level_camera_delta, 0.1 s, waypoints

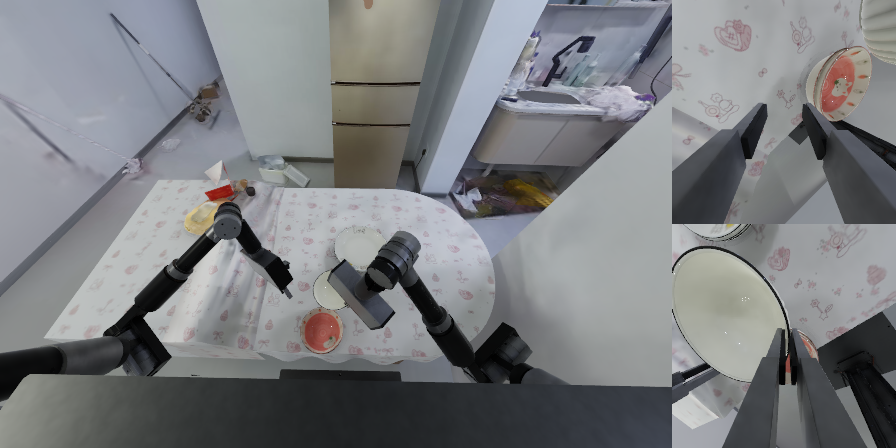R 26 620 222, -15 97 19, 68 24 -70, 3. L -158 656 269, 31 91 -27, 69 -42 -59, 30. Base. Camera 775, -1 78 63, 100 1 0

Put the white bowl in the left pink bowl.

R484502462499495501497 L499500500500500500501 B500500500
